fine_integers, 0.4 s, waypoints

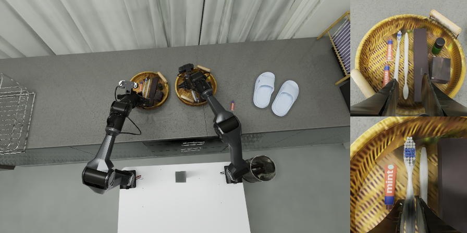R 488 -85 56, 39 11 -91, 26 -97 0, 9. L 385 180 176, 67 -16 -72, -22 -97 0, 21. Camera -43 -8 1017, 33 2 -94, -5 -100 -3
48847,-8522,5648,-29935,-3938,-6353,903,38536,18019,17593,28214,-3198,11306,2062

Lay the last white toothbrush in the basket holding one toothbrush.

49125,-8375,3185,-29913,-3884,-6393,52,38530,18023,17587,28212,-3223,11307,2050
